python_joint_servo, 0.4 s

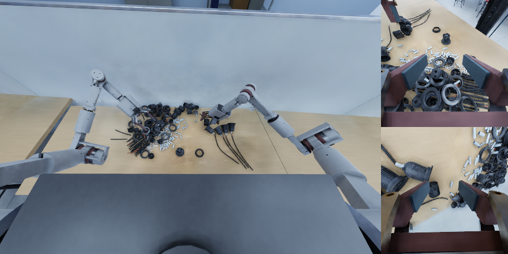R joints 146 -67 -141 -93 61 88 -111, 534 -107 88, 22 36 -91, 22 89 41, 57. L joints -115 -79 104 -93 -73 118 81, 473 223 137, -41 -65 -64, -84 54 0, 67. Torso joints 554. Base. Head 0 60. Camera 117 -2 744, 50 -1 -87, 0 -100 1
right.servo_j([2.556, -1.165, -2.461, -1.628, 1.061, 1.529, -1.945])
right.gripper.move(0.057)
left.servo_j([-2.009, -1.375, 1.811, -1.615, -1.283, 2.060, 1.410])
left.gripper.move(0.067)
torso.move(0.554)
base.move(0.000, 0.000, 0.000)
head.move(0.000, 1.047)

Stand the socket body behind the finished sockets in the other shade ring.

right.servo_j([2.624, -1.225, -2.486, -1.535, 0.998, 1.626, -2.162])
right.gripper.move(0.058)
left.gripper.move(0.068)
base.move(0.000, 0.000, 0.003)
head.move(0.000, 1.046)
